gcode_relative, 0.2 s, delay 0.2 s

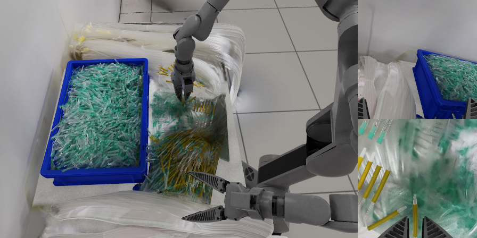R 511 -152 37, 0 0 -100, 89 45 0, 16. L 369 368 253, 94 0 -35, 11 -94 31, 119. Camera 328 649 1068, 14 -55 -83, -97 -25 0

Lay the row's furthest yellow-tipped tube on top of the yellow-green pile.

T1 G91 G1 X-0.1 Y-0.3 Z-3.5 A0.0 B0.0 C0.0 S15.8
